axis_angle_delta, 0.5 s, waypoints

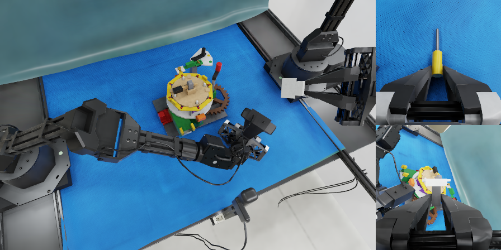R -179 -216 292, 52 82 -25, 70 -24 67, 11. L -133 -181 14, 43 -69 -58, -86 -50 -4, 13. Camera -331 135 646, 42 -20 -89, -39 -92 2

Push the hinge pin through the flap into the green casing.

right position: 0.0 0.0 0.0; rotation: 0.46 0.60 -0.66 0.1; gripper: 0.0
left position: -0.1 0.0 2.4; rotation: -0.75 0.61 -0.24 0.5; gripper: 0.0
